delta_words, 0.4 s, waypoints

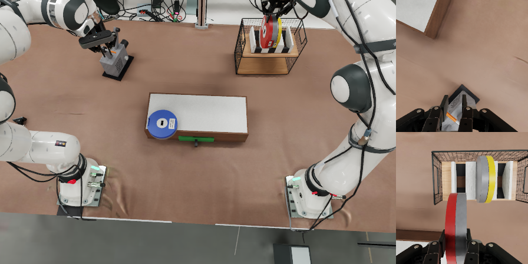R 315 711 824, -1 100 2, 100 1 2, 33. L -394 819 736, 0 100 -1, -92 0 -39, 26. Camera 1116, 1 92 40, 100 -1 0

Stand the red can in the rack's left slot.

R left 1 down 34 away 79 tipnear 1 cw 1 tipright 1 close 33 L right 0 close 1
